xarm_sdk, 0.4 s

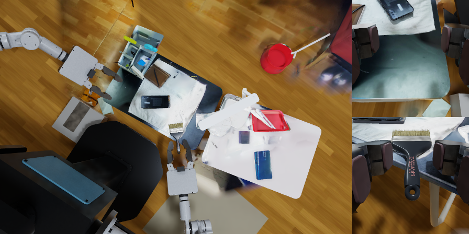R 341 -230 27, 75 59 -31, 61 -79 -3, 67. L 403 219 114, 4 -75 -66, -100 -3 -3, 100. Camera 346 -206 1420, 8 5 -100, 54 -84 0
right.set_servo_cartesian([341.0, -229.8, 26.5, -174.3, -71.7, 32.1])
right.set_gripper_position(561)
left.set_servo_cartesian([402.7, 219.3, 114.1, -177.1, -48.4, -90.7])
left.set_gripper_position(837)

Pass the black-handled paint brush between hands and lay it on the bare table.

right.set_servo_cartesian([340.8, -229.4, 21.8, -174.2, -71.7, 32.0])
right.set_gripper_position(551)
left.set_servo_cartesian([402.7, 219.1, 114.4, -177.0, -48.4, -90.8])
left.set_gripper_position(839)
